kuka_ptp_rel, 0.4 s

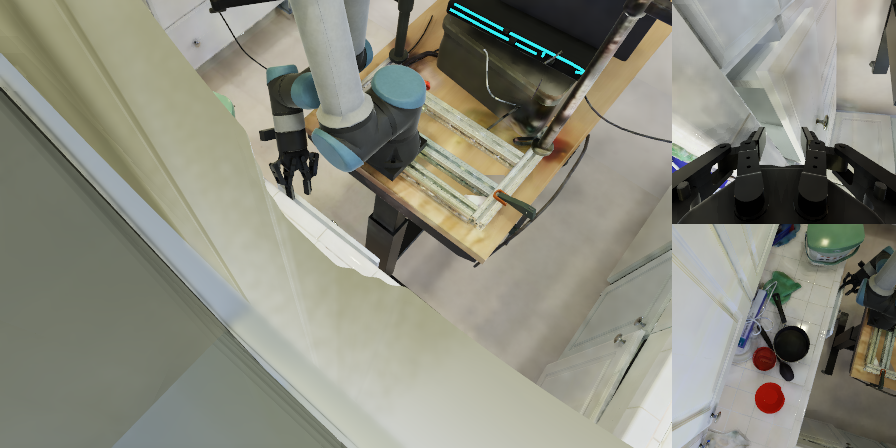R joints -275 -71 159 -138 -67 -5, 223 -108 -35, 45 54 -71, -89 27 -36, 40. Camera 603 352 1027, -32 -28 -91, -66 75 0

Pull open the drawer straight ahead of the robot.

PTP_REL {A1 -0.03, A2 8.01, A3 -0.05, A4 -7.92, A5 -0.02, A6 -0.03}
GRIP(39.8)
